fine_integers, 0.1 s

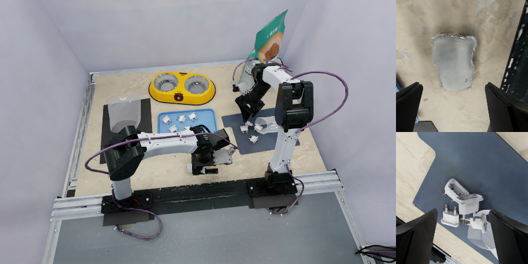R 324 -267 67, -11 36 -93, 59 -72 -35, 66. L 120 -2 49, 3 -9 -99, -100 6 -4, 76. Camera -190 12 889, 49 -3 -87, -10 -99 -2
32375,-26675,6656,-26029,-8955,-195,6585,11997,-174,4901,21251,-22537,1420,7596

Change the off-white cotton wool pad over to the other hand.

32375,-26675,6656,-26029,-8955,-195,6566,12056,-77,4808,21370,-22490,1265,7604
